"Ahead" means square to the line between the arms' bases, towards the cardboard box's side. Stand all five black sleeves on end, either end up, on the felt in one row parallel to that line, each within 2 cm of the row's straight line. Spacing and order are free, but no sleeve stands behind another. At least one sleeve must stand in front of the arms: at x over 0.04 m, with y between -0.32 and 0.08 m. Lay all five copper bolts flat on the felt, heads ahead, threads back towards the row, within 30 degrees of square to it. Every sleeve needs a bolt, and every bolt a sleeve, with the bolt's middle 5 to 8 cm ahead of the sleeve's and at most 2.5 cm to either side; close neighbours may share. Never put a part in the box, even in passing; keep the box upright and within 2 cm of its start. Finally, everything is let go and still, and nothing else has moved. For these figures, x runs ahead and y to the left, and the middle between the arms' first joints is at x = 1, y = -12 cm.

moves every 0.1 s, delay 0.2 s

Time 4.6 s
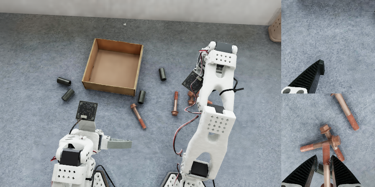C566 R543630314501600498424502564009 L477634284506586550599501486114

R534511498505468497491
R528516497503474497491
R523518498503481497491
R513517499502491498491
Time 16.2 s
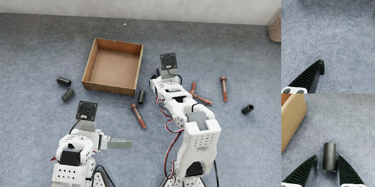C566 R520640327491571570599499515017 L477634284506586550599501486114

hold
hold
hold
hold
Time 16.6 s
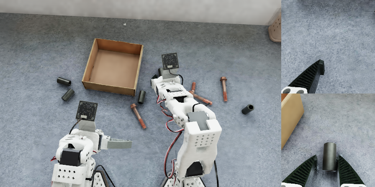C566 R521640327491571570599498514017 L477634284506586550599501486114

R503489500501497496490
R506478500501495493490
R518475498501488481490
R527478495501481470490
R531484492500478466490
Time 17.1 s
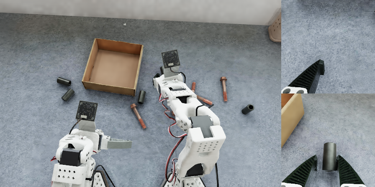C566 R524633328495570571595482524017 L477634284506586550599501486114

R529489491499477465490
R529492489497477465490
R528494487495477464490
R527497485493477465490
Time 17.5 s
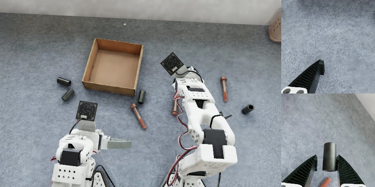C566 R537628324509570571560440552017 L477634284506586550599501486114

R525498484492477465490
R524499483490477466490
R523500482489477466490
R521502481487477467490
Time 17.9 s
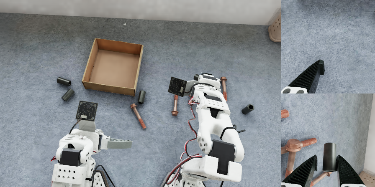C566 R548627318522570568500430572017 L477634284506586550599501486114

R520503479486477467490
R519503479485477469490
R518504480485478471490
R514506482486481475490
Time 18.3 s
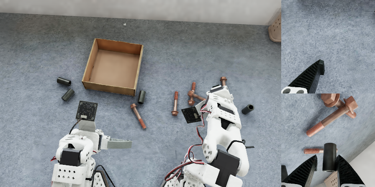C566 R557629309533571562445461574017 L477634284506586550599501486114

R511507484487483479490
R508511489491489486490
R505514493496493491490
R501514495497497496490
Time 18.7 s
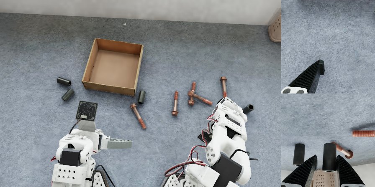C566 R561631303540571558422493563017 L477634284506586550599501486114

R499510498
R501504499500501500514
R502501498500502501514
R501501498499501501512
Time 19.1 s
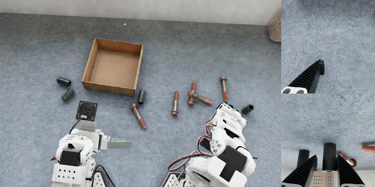C566 R562635302542570558420499559017 L477634284506586550599501486114

hold
R500502499
hold
R499501499
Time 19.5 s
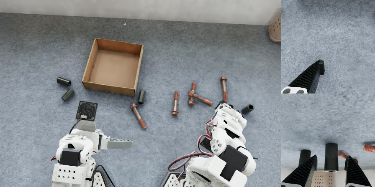C566 R563635301543569558420499560029 L477634284506586550599501486114

hold
hold
R500493499
R500485499
R500474502500500500500
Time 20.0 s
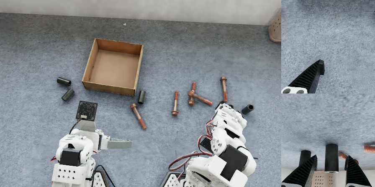C566 R562636301542571557420499560029 L477634284506586550599501486114

R498469502499499501500
R483477508491492507495
R467489513482486513495
R454499515474481516500
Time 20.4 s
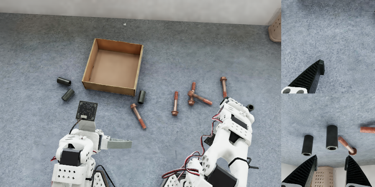C566 R561627301539575554420499559029 L477634284506586550599501486114

R448506512468479516500
R447506507466479513500
R449505503467480508500
R457505500471483504500
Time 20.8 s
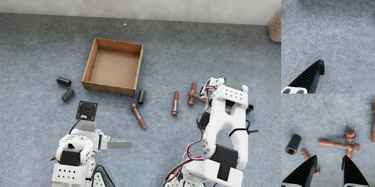C566 R543627305509597524407499538025 L477634284506586550599501486114

R464504497475485501500
R475506497484490500500
R484509498491494499500
R493506498496497500500
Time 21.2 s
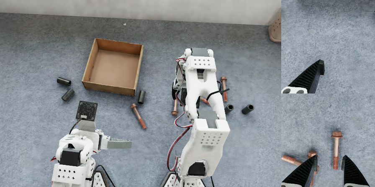C566 R526630305501598482401504514025 L477634284506586550599501486114

R496502499
R497500500
R497500500
R497500500
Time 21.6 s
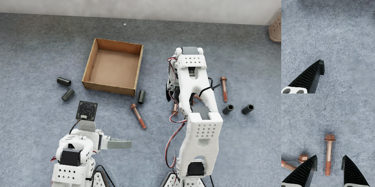C566 R525631304502598478401505513025 L477634284506586550599501486114

hold
hold
hold
hold
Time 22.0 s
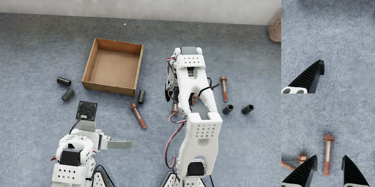C566 R525631304502598478401505512025 L477634284506586550599501486114

hold
R502506500496501500500
R505512499492503500500
R505517498493503500500
R504518498496502500500
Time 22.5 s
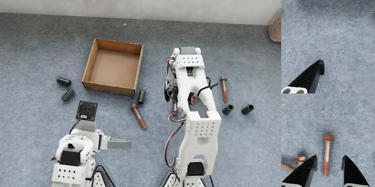C566 R524634304502596474401505511025 L477634284506586550599501486114

R504516499
R504512499
R500506500500500500474
R497502500500499500474
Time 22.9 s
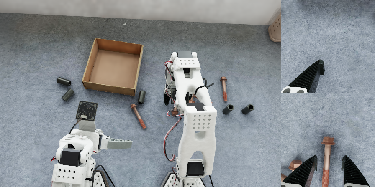C566 R525639304502596471401506512025 L477634284506586550599501486114

R498501500500499500485
R499501500500500500492
R499501500500499500492
R500501500500499500492
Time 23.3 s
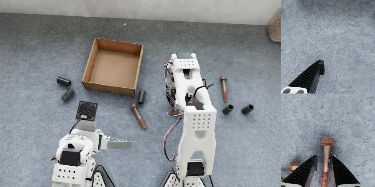C566 R525640304502596470401506512008 L477634284506586550599501486114

R501489503503505499492
R503477505506510498492
R512472513511527495492
R521475518514543493492
R529480520515551493492
R531483519515553494492
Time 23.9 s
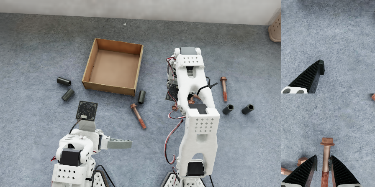C566 R527633307501598479408510539008 L477634284506586550599501486114

R534488517514553495492
R536490516514553496492
R538494514513554498492
R539496512513554499492
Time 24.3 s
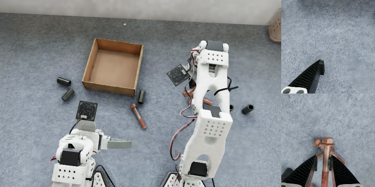C566 R540627314502600499472502596008 L477634284506586550599501486114

R541499508513554500492
R542499506514553501492
R542503502515553502492
R543506500515553503492
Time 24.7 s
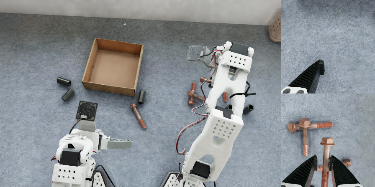C566 R554626318507599512540486591008 L477634284506586550599501486114

R542512495514551504492
R541515496516549504492
R535521492512541504492
R530523492510533504492
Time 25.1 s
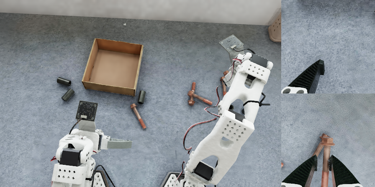C566 R570630319517595526591475534008 L477634284506586550599501486114

R519519494505519502492
R511516497502507500492
R505506500501501499514
R501500500501500499514
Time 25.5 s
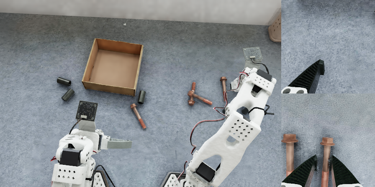C566 R579638317522593528597478496008 L477634284506586550599501486114

R501500499500500500512
R502499500
R502500498
R502500498
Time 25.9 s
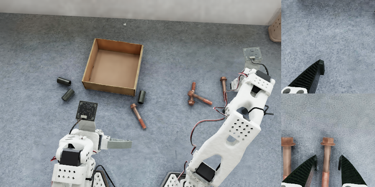C566 R579639317523593530597477495021 L477634284506586550599501486114

R502499498
R503499499
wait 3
R496489499499497499500
R490479499498493499500
R474480496493478497500
R460490493488463496500
